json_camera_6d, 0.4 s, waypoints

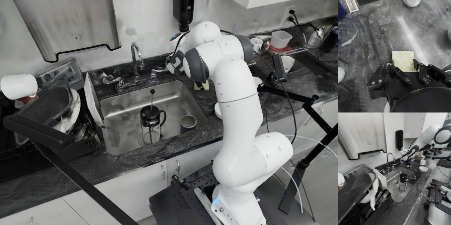R 196 -164 1283, 47 61 63, -5 74 -68, 67. Camera 863, 0 -66 -75
{"arm": {"position": [0.196, -0.164, 1.283], "rotation": [0.880, -0.287, -0.378, -0.050, 0.736, -0.675], "gripper": 0.067}}

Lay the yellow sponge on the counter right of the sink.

{"arm": {"position": [0.197, -0.169, 1.285], "rotation": [0.876, -0.267, -0.401, -0.075, 0.746, -0.661], "gripper": 0.026}}
